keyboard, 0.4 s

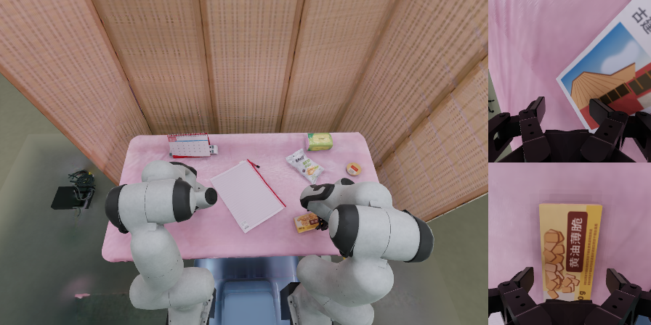R 340 1203 424, -19 98 -6, 30 0 -95, 85. L -319 1226 501, -60 77 19, 73 64 -24, 57. Camera 1256, 1 85 52, 100 -1 0

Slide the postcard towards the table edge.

R> x1 L> w1
